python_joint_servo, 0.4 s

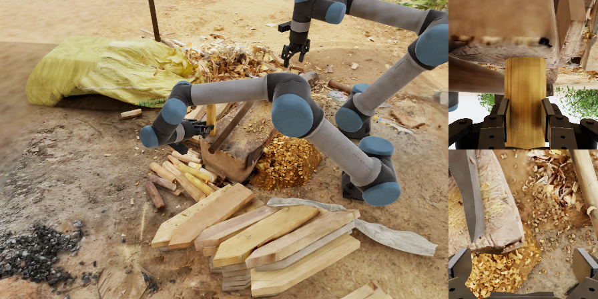R joints -204 -118 115 -89 -90 18, 331 -188 325, 2 -1 -100, -66 -75 -1, 85. L joints -177 -39 51 -44 -141 -26, 636 162 196, -50 -80 -34, 85 -53 0, 26. Camera 345 1185 1012, 16 -73 -67, -98 -21 0
right.servo_j([-3.552, -2.051, 2.014, -1.559, -1.568, 0.306])
right.gripper.move(0.085)
left.servo_j([-3.096, -0.683, 0.894, -0.773, -2.455, -0.453])
left.gripper.move(0.026)

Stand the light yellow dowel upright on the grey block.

left.servo_j([-3.098, -0.685, 0.896, -0.782, -2.452, -0.467])
left.gripper.move(0.040)
